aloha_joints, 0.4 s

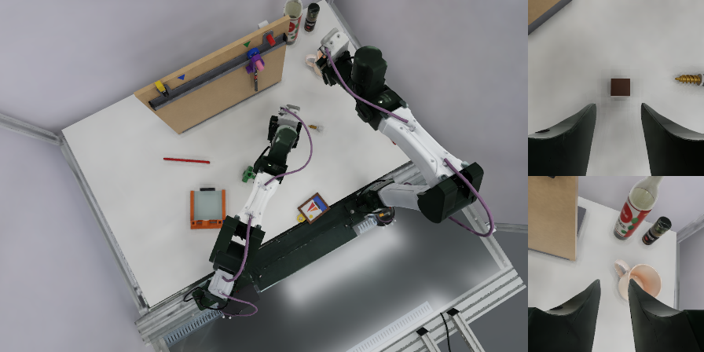R joints 1 84 65 -2 -4 -19, 455 -301 238, 93 7 -35, 18 -94 28, 29. L joints -53 125 84 10 -7 -6, 372 -149 58, 62 -59 -51, -68 -73 2, 48. Camera 166 55 958, 10 -6 -99, -49 -87 1
[-0.924, 2.182, 1.468, 0.174, -0.129, -0.110, 0.56, 0.015, 1.460, 1.126, -0.040, -0.068, -0.333, 0.33]

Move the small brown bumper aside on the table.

[-0.930, 2.238, 1.507, 0.204, -0.144, -0.099, 0.55, 0.012, 1.460, 1.126, -0.045, -0.068, -0.335, 0.33]
